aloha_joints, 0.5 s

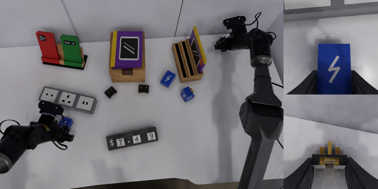R joints -17 146 -137 18 55 -34, 614 -410 25, 53 12 -84, 20 -98 -1, 38. L joints -13 86 -43 -4 32 11, 297 231 30, 30 -12 -95, -38 -92 -1, 36. Camera 100 -34 799, 37 -3 -93, -7 -100 0
[-0.224, 1.505, -0.749, -0.067, 0.550, 0.196, 0.36, -0.290, 2.556, -2.394, 0.314, 0.954, -0.600, 0.39]

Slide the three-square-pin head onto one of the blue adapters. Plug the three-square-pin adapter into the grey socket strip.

[-0.332, 1.361, -0.833, -0.071, 0.670, 0.384, 0.24, -0.268, 2.358, -2.282, 0.343, 1.046, -0.417, 0.27]
